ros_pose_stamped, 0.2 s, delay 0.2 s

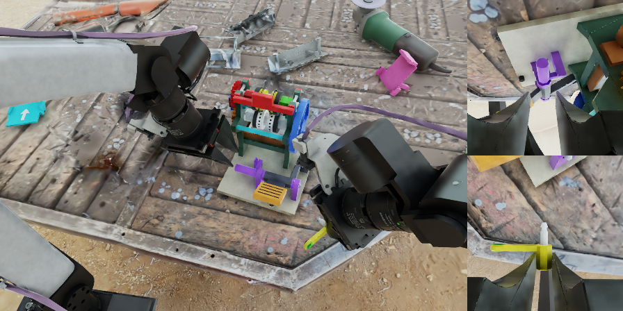R 173 -86 62, 40 40 -83, 72 -69 2, 16. L 280 104 91, 15 -30 -94, 94 -24 22, 27. Camera -82 1 558, 61 15 -78, 15 -99 -8
right_pose: {position: {x: 0.1732, y: -0.0858, z: 0.0616}, orientation: {x: -0.877, y: -0.379, z: -0.275, w: 0.108}}
right_gripper: {position: 0.0162}
left_pose: {position: {x: 0.2804, y: 0.1035, z: 0.0908}, orientation: {x: 0.788, y: 0.592, z: -0.032, w: 0.167}}
left_gripper: {position: 0.0269}

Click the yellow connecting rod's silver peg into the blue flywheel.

right_pose: {position: {x: 0.2529, y: -0.0953, z: 0.0947}, orientation: {x: -0.792, y: -0.507, z: -0.321, w: 0.117}}
right_gripper: {position: 0.0000}
left_gripper: {position: 0.0265}
